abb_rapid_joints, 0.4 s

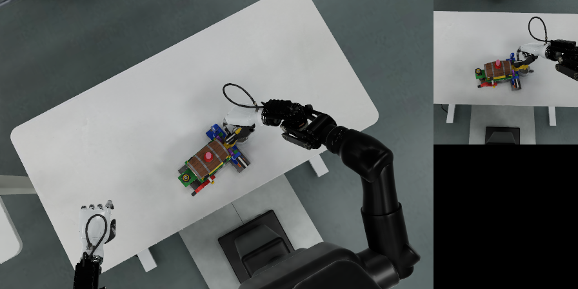R joints 106 -16 -51 66 -25 7 18, 458 -67 153, -41 73 -55, 91 35 -21, 14, tips -66 137 177, -68 168 194, -65 125 143, -84 131 131, -103 137 120. L joints -96 85 16 -94 86 -11 -15, 417 345 254, 3 -38 -92, 92 -35 18, 28, tips 38 113 195, 41 174 210, 45 124 155, 66 127 146, 87 134 139. Camera 343 54 1395, 9 -5 -99, -48 -88 0
T_ROB_R: MoveAbsJ [105.6,-15.7,-50.7,65.5,-25.1,7.2,18.4], vmax, fine, tool0;
T_ROB_R: g_MoveTo 14.3;
T_ROB_R: Set_thumb [-66.3,137.3,176.9];
T_ROB_R: Set_index [-67.8,168.4,194.5];
T_ROB_R: Set_middle [-65.3,125.0,142.6];
T_ROB_R: Set_ring [-83.9,131.1,130.7];
T_ROB_R: Set_little [-102.6,137.3,119.6];
T_ROB_L: MoveAbsJ [-95.9,84.5,15.7,-93.9,85.9,-10.8,-15.2], vmax, fine, tool0;
T_ROB_L: g_MoveTo 28.2;
T_ROB_L: Set_thumb [38.3,112.8,195.0];
T_ROB_L: Set_index [41.5,174.3,209.7];
T_ROB_L: Set_middle [45.5,124.2,154.5];
T_ROB_L: Set_ring [66.3,127.2,145.6];
T_ROB_L: Set_little [86.8,133.9,139.3];

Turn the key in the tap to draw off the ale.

T_ROB_R: MoveAbsJ [103.9,-14.9,-51.1,61.6,-27.7,8.7,22.7], vmax, fine, tool0;
T_ROB_R: g_MoveTo 33.9;
T_ROB_R: Set_thumb [-66.3,137.1,177.0];
T_ROB_L: g_MoveTo 33.8;
T_ROB_L: Set_index [41.5,174.0,209.6];
